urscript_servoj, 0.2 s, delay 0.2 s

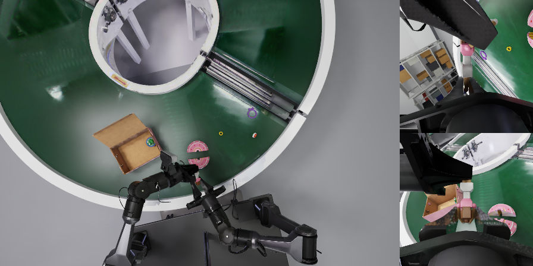R joints 77 74 -49 -72 50 -55, 238 -39 230, 87 29 -41, 10 -90 -42, 27. L joints -27 98 -85 -61 60 14, 295 -47 267, 15 -85 -50, 37 52 -77, 6. Camera 380 -85 1189, 4 -2 -100, -26 -97 1
servoj([1.3396, 1.3001, -0.8527, -1.2512, 0.8737, -0.9683]) # right
rq_move(173) # right
servoj([-0.4635, 1.7071, -1.4856, -1.0687, 1.0443, 0.2440]) # left
rq_move(236) # left

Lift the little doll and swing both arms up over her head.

servoj([1.3398, 1.3003, -0.8606, -1.2442, 0.8831, -0.9744]) # right
rq_move(189) # right
servoj([-0.5215, 1.6587, -1.5121, -0.9871, 0.9703, 0.4596]) # left
rq_move(255) # left
